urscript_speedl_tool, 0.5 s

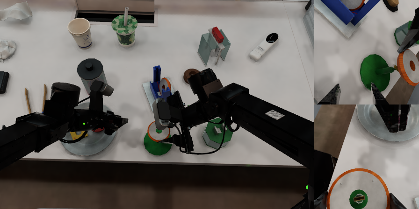R 23 641 259, -73 68 -9, -14 -2 99, 64. L -92 646 292, 75 59 30, 65 -58 -49, 34. Camera 737, 2 88 47, 100 -2 0

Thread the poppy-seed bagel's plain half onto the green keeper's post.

speedl(in_tool([0.001, -0.002, 0.003, 0.00, -0.01, 0.00]), a=5) # right
rq_move(82) # right
speedl(in_tool([-0.015, -0.026, -0.017, 0.06, 0.00, 0.16]), a=5) # left
rq_move(158) # left
